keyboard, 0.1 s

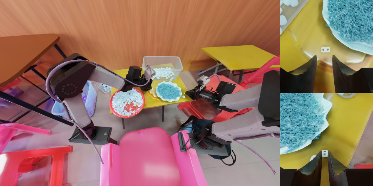R 316 511 370, -57 33 75, 80 0 60, 9. L 55 502 427, 77 48 42, 47 0 -88, 26. Camera 549, -3 81 59, 100 4 0

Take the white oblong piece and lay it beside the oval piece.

R> x9
